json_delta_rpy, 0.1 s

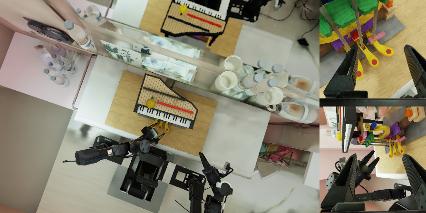R 234 -215 303, 69 67 -28, -5 -35 -94, 60. L 270 26 218, 67 -48 -56, -54 -84 7, 59. Camera 329 46 1296, 6 2 -100, 36 -93 0

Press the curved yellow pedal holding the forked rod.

{"left": {"position": {"x": -3.8, "y": 10.0, "z": 9.5}, "rotation": {"roll": -1.5, "pitch": -1.9, "yaw": -1.2}}}
